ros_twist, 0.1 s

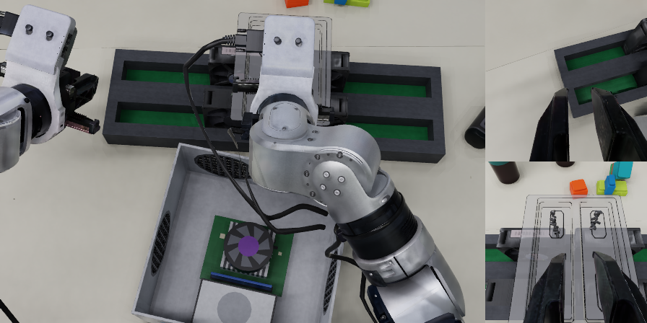R 414 1 136, 80 -3 -60, -2 -100 1, 22. L 385 219 154, 69 -23 -69, -31 -95 1, 17. Camera 89 35 721, 34 1 -94, 4 -100 0

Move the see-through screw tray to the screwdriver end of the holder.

right_twist: {linear: {x: 0.010, y: -0.011, z: -0.012}, angular: {x: -0.01, y: 0.05, z: -0.02}}
right_gripper: {position: 0.021}
left_twist: {linear: {x: -0.006, y: 0.000, z: -0.005}, angular: {x: -0.01, y: 0.02, z: 0.01}}
left_gripper: {position: 0.018}
